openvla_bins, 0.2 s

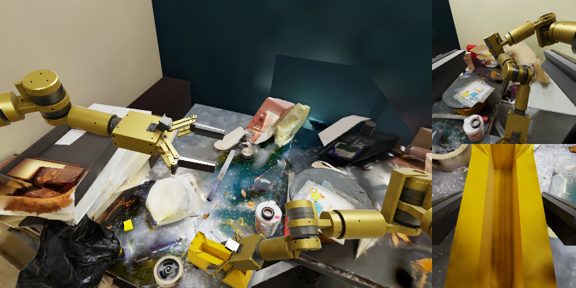R 0 375 834, -53 41 74, 48 -58 66, 78. L 13 15 537, 97 22 -7, -20 65 -73, 89. Camera 879, 0 -75 -66

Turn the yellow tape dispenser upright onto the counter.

126 127 128 128 127 129 178 128 128 128 128 128 128 254
